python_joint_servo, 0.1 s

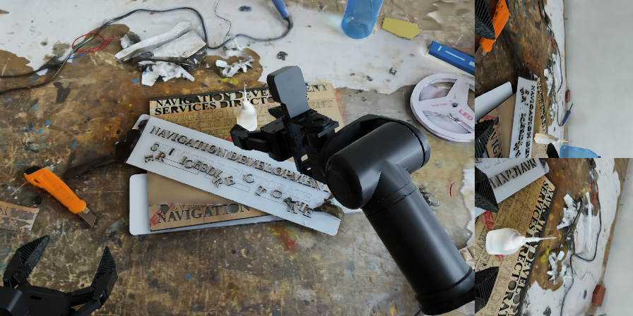R joints -45 -21 37 -89 -45 57 -5, 643 -32 74, 65 44 -62, 55 -83 -1, 71. L joints 46 10 8 -148 11 23 -3, 376 233 110, 96 -12 -27, -13 -99 -1, 95. Camera 112 -33 824, 51 3 -86, 6 -100 0
right.servo_j([-0.778, -0.370, 0.643, -1.553, -0.780, 0.992, -0.090])
right.gripper.move(0.071)
left.servo_j([0.810, 0.181, 0.137, -2.590, 0.191, 0.399, -0.047])
left.gripper.move(0.095)

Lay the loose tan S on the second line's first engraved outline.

right.servo_j([-0.707, -0.456, 0.545, -1.767, -0.883, 1.113, -0.166])
